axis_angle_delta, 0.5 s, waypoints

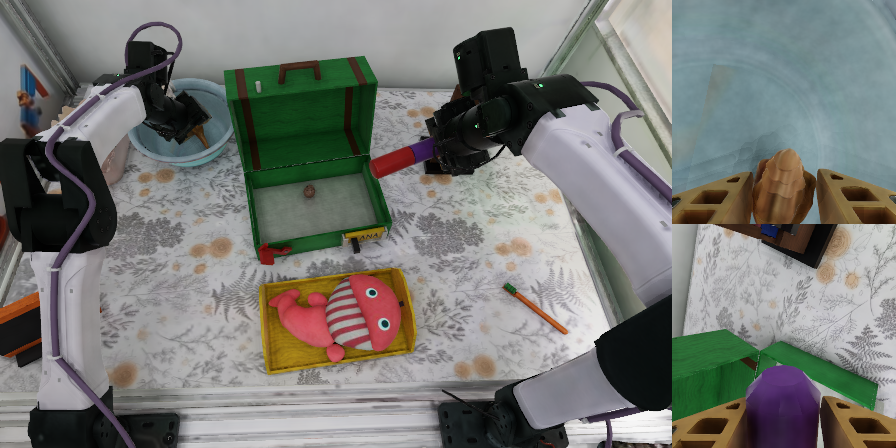R 408 -214 217, 52 4 -85, -79 -35 -50, 33. L 609 250 39, 50 -20 -84, 45 -77 45, 31. Camera -5 1 702, 48 -7 -88, -4 -100 6

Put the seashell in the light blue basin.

right position: 0.0 0.0 0.0; gripper: 0.0
left position: 0.1 0.0 0.0; rotation: 0.60 -0.62 0.50 0.9; gripper: 2.7
